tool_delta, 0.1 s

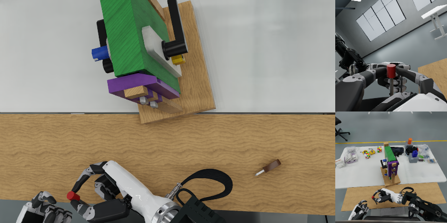R -301 656 -83, -97 -7 -23, -23 52 82, 13, tips -4 119 202, -4 153 207, -13 120 143, -34 125 144, -52 130 146. L -345 676 -105, 71 -46 53, -24 56 79, 17, tips 11 116 205, 12 155 209, 20 119 144, 41 125 145, 59 131 146. Camera 859, -21 97 8, 98 21 0

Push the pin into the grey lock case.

R509503512501505501487t500500500i500501500 L500500500500500500499m500500500
